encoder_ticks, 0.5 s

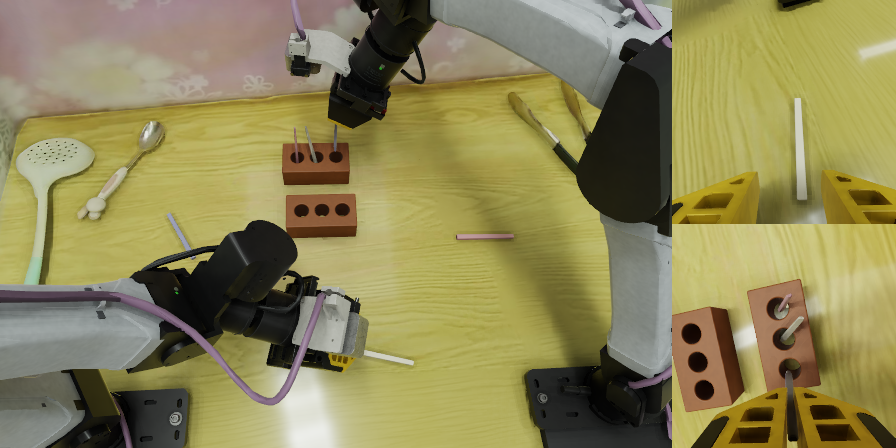R joints 35 126 114 -65 -21 -40, 360 12 125, -2 41 -91, 98 -19 -11, 3. L joints -58 78 18 18 33 33, 78 11 55, -15 -81 -57, -97 24 -9, 32. Camera -44 45 634, 43 -4 -90, -5 -100 2
2443,3480,3343,1313,1810,1589,3,1384,2941,2250,2254,2426,2428,32

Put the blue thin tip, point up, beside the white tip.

2443,3484,3339,1316,1808,1592,0,1384,2941,2250,2254,2426,2428,32
